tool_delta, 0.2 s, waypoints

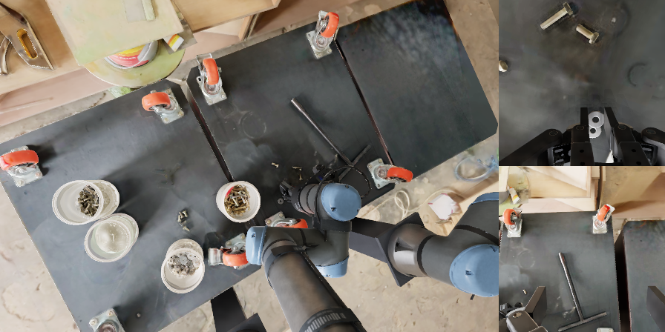R 533 268 168, -24 86 44, 90 3 44, 88. L 305 804 -36, 0 100 -1, 72 0 -69, 17. Camera 829, 22 97 7, 98 -22 0

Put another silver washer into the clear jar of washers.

L487497450500500499483
